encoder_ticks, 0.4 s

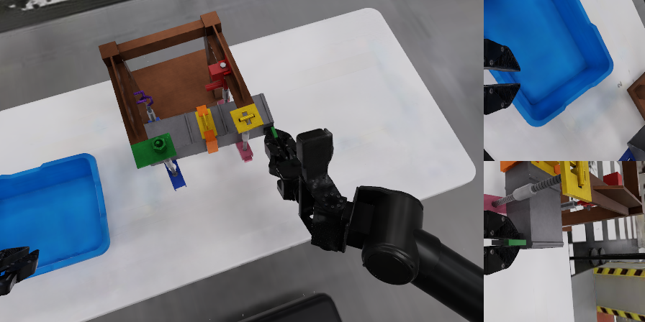R joints 0 -30 30 -121 -49 29 -48, 486 -141 163, 86 1 -50, -3 -100 -7, 7. L joints -50 89 -68 -115 72 41 -8, 406 370 167, 38 -26 -89, -57 -83 0, 15. Camera 227 17 817, 33 -11 -94, -32 -95 0
2046,1702,2392,673,1491,2373,1497,7,1480,3060,1279,736,2863,2520,1955,15

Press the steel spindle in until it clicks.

2121,1695,2311,691,1397,2250,1636,0,1480,3060,1279,736,2863,2520,1955,15
